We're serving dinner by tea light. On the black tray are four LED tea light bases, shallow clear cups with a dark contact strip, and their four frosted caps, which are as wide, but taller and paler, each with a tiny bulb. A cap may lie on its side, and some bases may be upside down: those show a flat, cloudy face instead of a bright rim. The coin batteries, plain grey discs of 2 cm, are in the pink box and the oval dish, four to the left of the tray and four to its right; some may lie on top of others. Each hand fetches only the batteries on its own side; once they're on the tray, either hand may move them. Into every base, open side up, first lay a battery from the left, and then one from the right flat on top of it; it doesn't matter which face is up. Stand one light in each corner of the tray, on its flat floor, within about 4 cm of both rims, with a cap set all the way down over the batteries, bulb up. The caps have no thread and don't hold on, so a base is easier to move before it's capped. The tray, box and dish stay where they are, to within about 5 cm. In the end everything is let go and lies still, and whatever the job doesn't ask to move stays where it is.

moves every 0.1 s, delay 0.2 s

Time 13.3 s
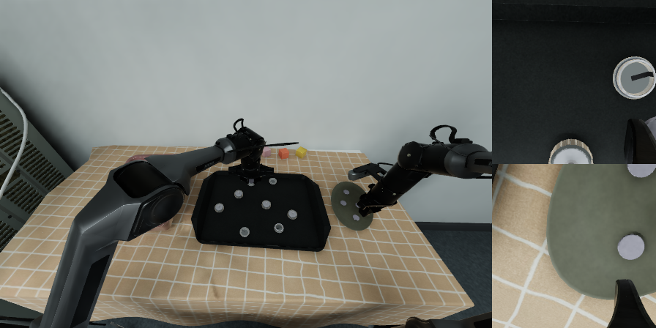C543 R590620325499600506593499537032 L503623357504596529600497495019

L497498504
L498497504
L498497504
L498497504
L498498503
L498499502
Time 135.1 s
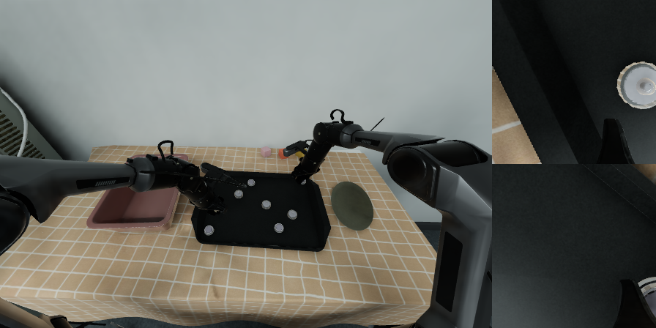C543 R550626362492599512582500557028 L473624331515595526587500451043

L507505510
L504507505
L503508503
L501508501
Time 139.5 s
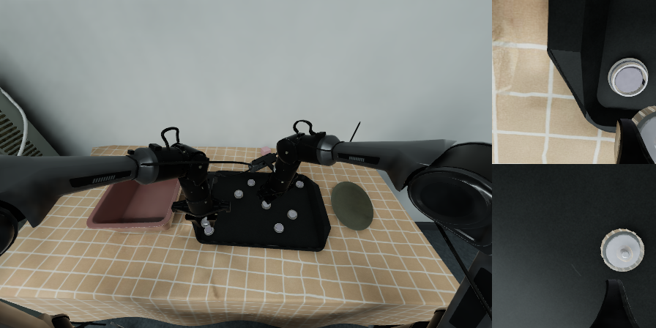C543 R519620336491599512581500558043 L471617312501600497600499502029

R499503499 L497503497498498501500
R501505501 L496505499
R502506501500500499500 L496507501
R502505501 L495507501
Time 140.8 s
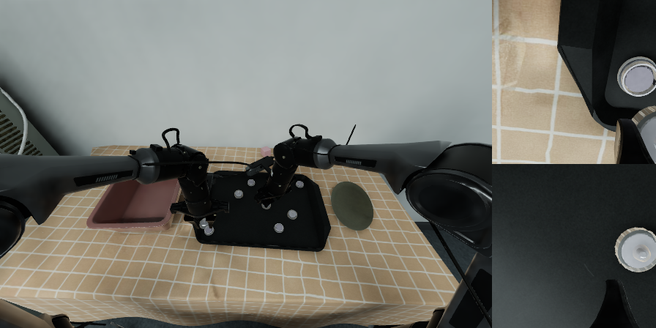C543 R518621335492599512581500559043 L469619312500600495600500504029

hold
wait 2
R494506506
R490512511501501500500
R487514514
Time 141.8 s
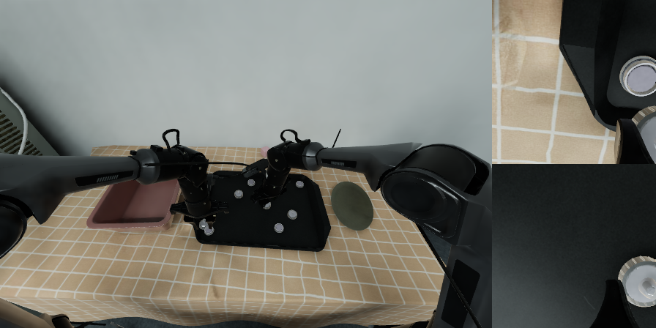C543 R516627339493599512581499558043 L469619312500600495600500504029

R500510497
R500510497
R500510497
R500509497
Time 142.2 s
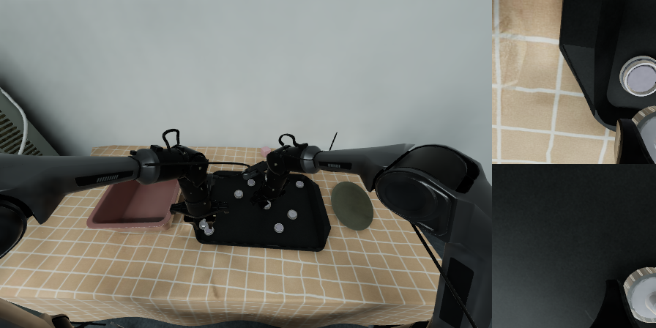C543 R515630339492599513581499558043 L469619312500600495600500504029

R500506498
R500503498
R499502498
R499502498
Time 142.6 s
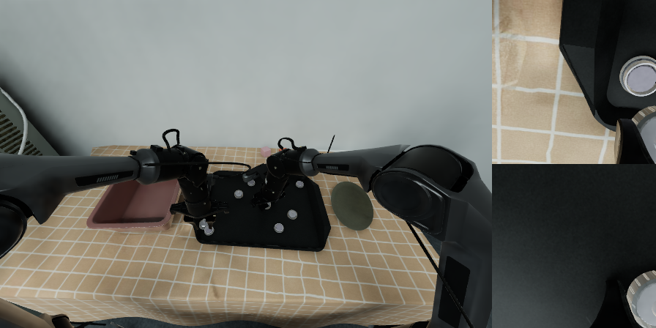C543 R516632339492599513581499558043 L469619312500600495600500504029

R500502498
R500502498
R500501498
R500501498
R499501498
R500501498
hold
R500501499499500500481
R500501499498500500481
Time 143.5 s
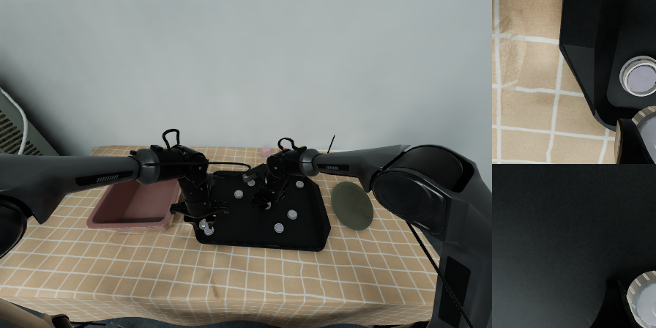C543 R515632339492599513581499558043 L469619312500600495600500504029

R501501500498500500489
R501501500499501500495
R502501500499501499495
R502501500499501500495
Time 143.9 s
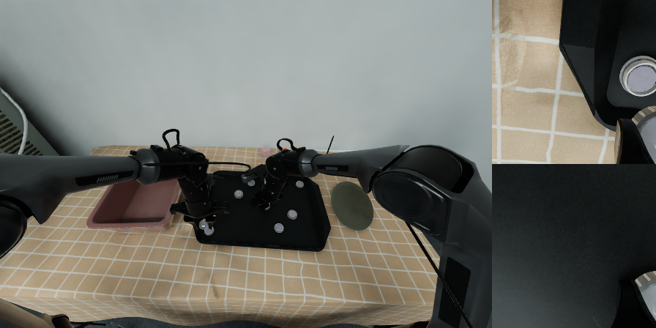C543 R515632338492599513581499559029 L469619312500600495600500504029

R501492501499501500505
R500483502
R508475506504504502500
R515468511510507504500
R525468516514511506500
R532471520516514506500
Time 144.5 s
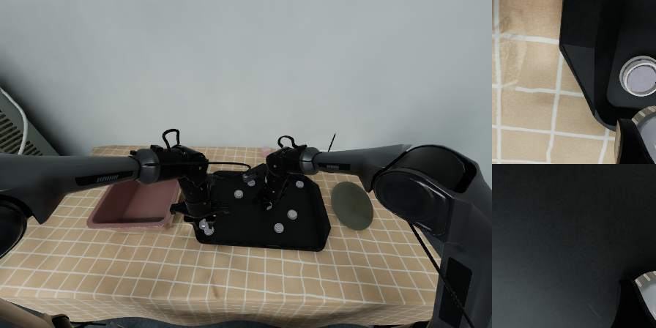C543 R517629337493599512582499557029 L469619312500600495600500504029

R536478522516515505500
R537481523515516505500
R537483523515516505500
R537484522515515505500
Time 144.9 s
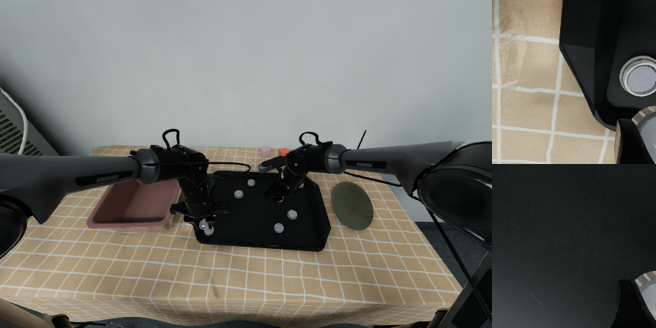C543 R529624342492596526591496542029 L469619312500600495600500504029

R537485522515514506500
R534485520514513506500
R523486516511509504500
R518486514510507504500
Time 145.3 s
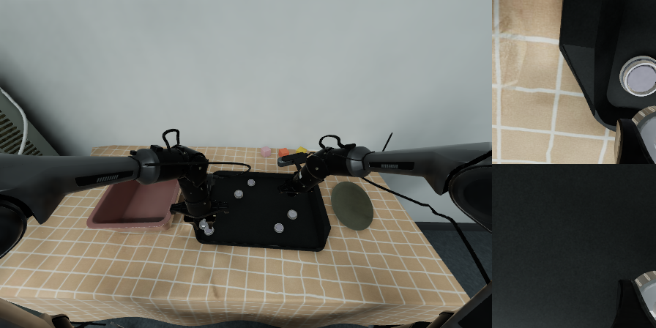C543 R543623348494592539597497524029 L469619312500600495600500504029

R516487513509506503500
R514487512508505503500
R512488511507505503500
R510488510507504502500
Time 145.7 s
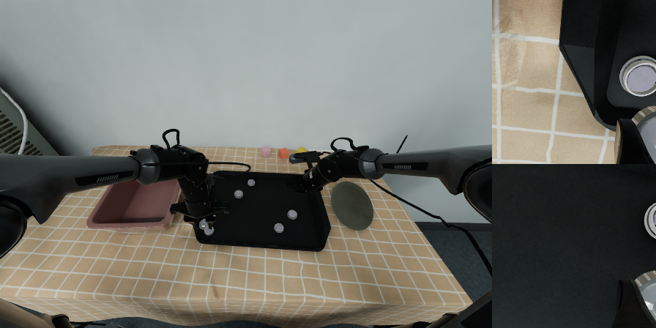C543 R548622350495590543599498517029 L469619312500600495600500504029

R509488510507503502500
R507488509506502502500
R503491509505501502500
R500493508504500501500
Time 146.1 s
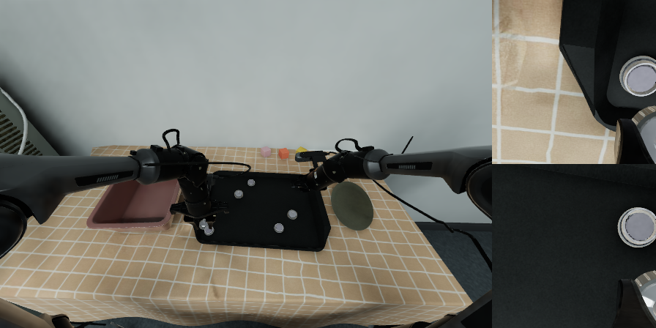C543 R551622351496589545599499512029 L469619312500600495600500504029

R498496508504499501500
R498497508504499501500
R498496508504499501500
R498494507504499501500
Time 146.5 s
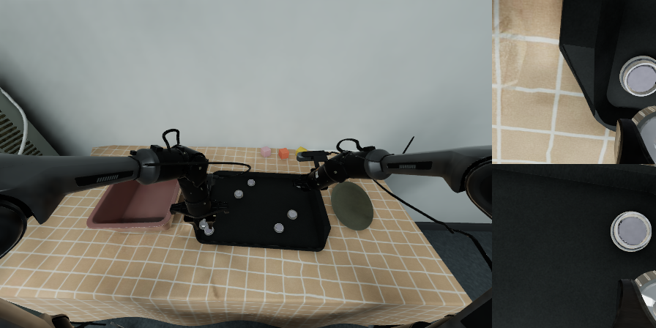C543 R552623352496589546599499511029 L469619312500600495600500504029

R498492507504499500500
R499492507504499500500
R499492506503500500500
R498492506503499501500
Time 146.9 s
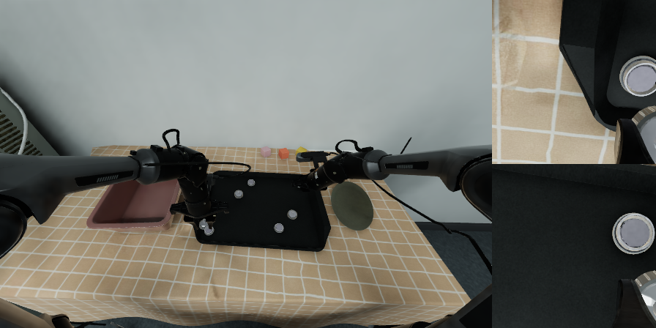C543 R552624352496589546599499512029 L469619312500600495600500504029

R498492506503500501500
R498494504
R499495503
R499496502
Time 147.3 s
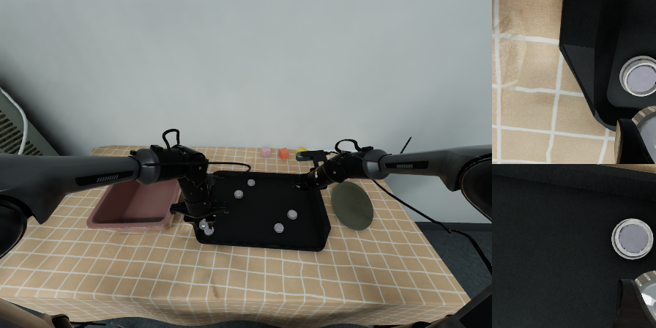C543 R552623353496588547599499512029 L469619312500600495600500504029

R499496501
R499497501
hold
hold
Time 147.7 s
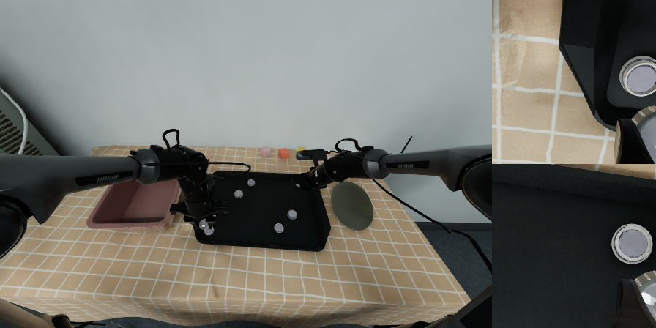C543 R551622354495588548599499511029 L469619312500600495600500504029

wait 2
R499506505 L502507508
R498511510 L503513515
R497514513500499500500 L505515519
R497516511 L505513519
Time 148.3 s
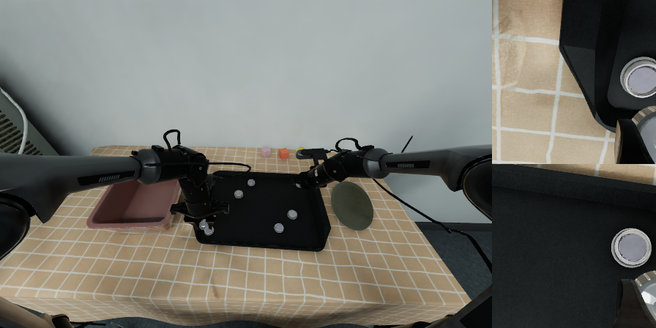C543 R551622356495587549599499511029 L469621313499600493600501504029

R499515509 L505509517
R500512505 L504505512
R501511504 L503504506
R502511503 L503505502
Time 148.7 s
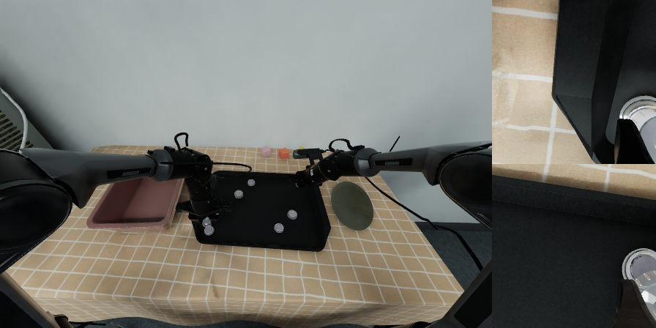C543 R549625359494587549599500512029 L470626317499600493600501504029

R502512503 L502506499
R502512502 L501508496
R503510501 L501506495
R503509502 L502505495
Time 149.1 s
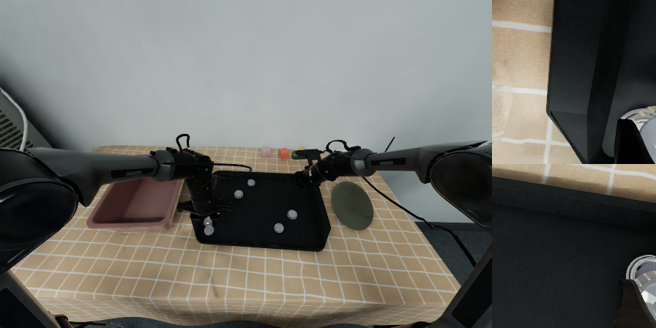C543 R549627360494587549599499513029 L470627318500600495600500504029

R502509503 L503505495
R502509503 L503504496
R502508501 L503502497
R503507500 L502501498
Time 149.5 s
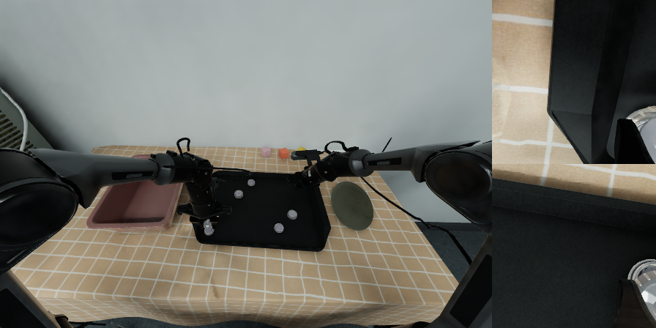C543 R549628361494587549599499513029 L470628317500600495600500504029

R503506500 L502501498
R503506500 L502501498
R503506499 L502501498
R502505499 L502501499
R501503499
